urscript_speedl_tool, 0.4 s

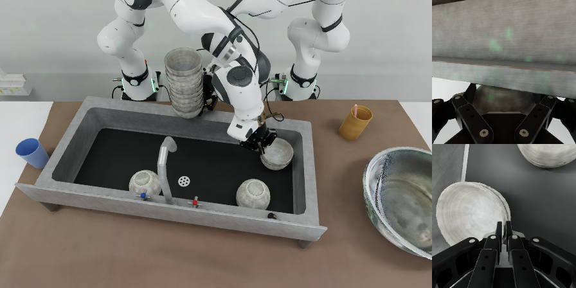R 174 800 547, 31 95 -5, -94 31 -12, 8. L -90 759 697, -47 10 -88, 88 1 -47, 85. Camera 895, 1 81 58, 100 -2 0

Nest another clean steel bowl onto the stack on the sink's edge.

speedl(in_tool([0.002, -0.018, -0.083, 0.00, 0.00, 0.00]), a=5) # right
rq_move(255) # right
speedl(in_tool([0.000, 0.000, 0.000, 0.00, 0.00, 0.00]), a=5) # left
rq_move(17) # left
